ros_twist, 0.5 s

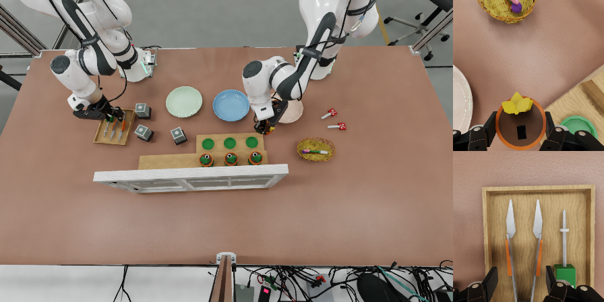R 340 -561 66, 8 -1 -100, -9 -100 0, 62. L 406 207 88, 16 30 -94, 83 -56 -3, 61. Camera 823 26 935, -33 -2 -94, 0 100 -2

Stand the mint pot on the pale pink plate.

right_twist: {linear: {x: 0.000, y: 0.000, z: 0.000}, angular: {x: 0.00, y: 0.00, z: 0.00}}
right_gripper: {position: 0.062}
left_twist: {linear: {x: -0.061, y: 0.102, z: -0.002}, angular: {x: 0.00, y: 0.00, z: 0.25}}
left_gripper: {position: 0.046}
